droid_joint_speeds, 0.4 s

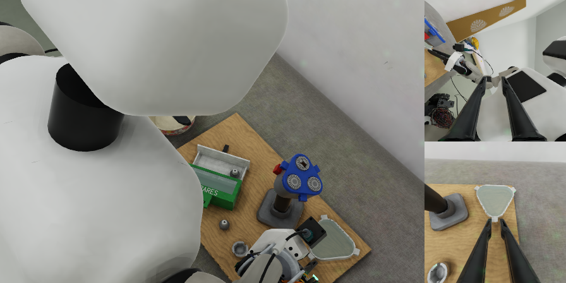R joints -5 -6 19 6 4 -19 22, 261 -118 40, 77 -1 -64, -1 -100 0, 12. L joints -4 40 -9 -27 -124 -10 62, 173 95 275, 4 -99 10, -27 8 96, 25. Camera -46 -261 819, 34 44 -83, 79 -61 0

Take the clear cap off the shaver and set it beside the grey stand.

[-0.08, 0.04, -0.02, 0.30, 0.06, 0.03, -0.23, 1.00, 0.00, 0.00, 0.00, 0.00, 0.00, 0.00, 0.00, 0.47]
